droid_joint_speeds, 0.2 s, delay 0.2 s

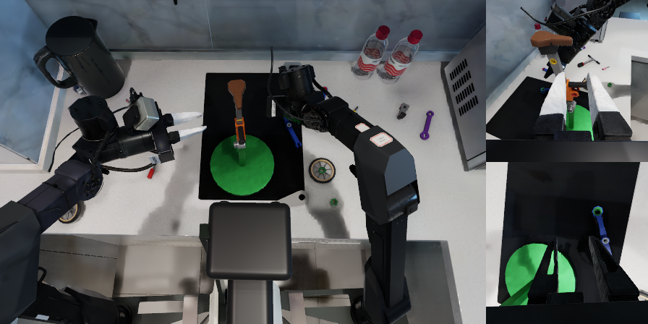R joints 26 116 -106 28 -9 18, 493 -123 165, 56 22 -80, 10 -97 -20, 28. L joints -25 85 -68 -15 -45 19, 355 65 362, 30 -94 -15, -95 -30 -3, 18. Camera 74 -20 929, 32 0 -95, -4 -100 -1

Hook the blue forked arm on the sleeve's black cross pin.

[-0.19, 0.44, -0.63, 0.85, 0.11, -0.63, 0.72, 0.00, 0.00, 0.00, 0.00, 0.00, 0.00, 0.83]
